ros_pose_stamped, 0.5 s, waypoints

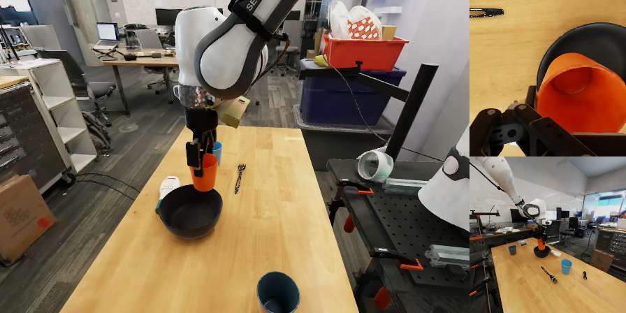R 602 -21 165, 3 3 -100, 8 100 3, 77. Camera 458 451 507, 11 -84 -54, -99 -13 0
pose: {position: {x: 0.6018, y: -0.0207, z: 0.1651}, orientation: {x: 0.042, y: 0.999, z: 0.014, w: 0.012}}
gripper: {position: 0.0773}

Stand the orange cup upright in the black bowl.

pose: {position: {x: 0.6308, y: 0.0239, z: 0.1626}, orientation: {x: 0.001, y: 1.000, z: -0.002, w: 0.000}}
gripper: {position: 0.0371}
